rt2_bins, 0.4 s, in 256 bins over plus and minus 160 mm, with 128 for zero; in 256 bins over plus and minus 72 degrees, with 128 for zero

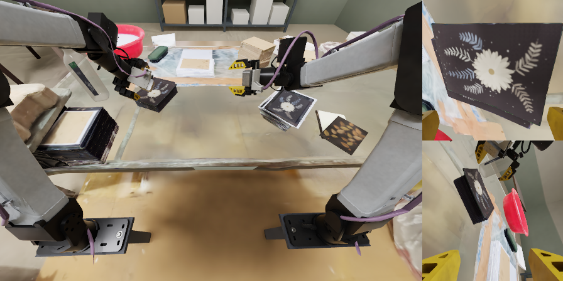R 442 -90 189, 24 95 -18, 40 7 91, 56. L 501 260 127, 48 -21 -85, -77 37 -52, 90. Camera -18 -3 461, 58 -2 -81, -2 -100 1

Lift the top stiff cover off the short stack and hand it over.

0 128 128 128 128 128 128 104 133 126 120 129 131 128 12
